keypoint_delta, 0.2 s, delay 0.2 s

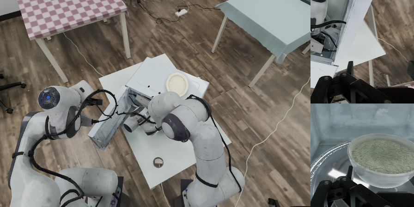R 33 1106 691, 52 28 81, 84 0 -54, 88. L -307 784 463, 4 88 48, -100 0 7, 88. Camera 1177, 1 86 50, 100 -2 0

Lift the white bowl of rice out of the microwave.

R499498498538500476461501526
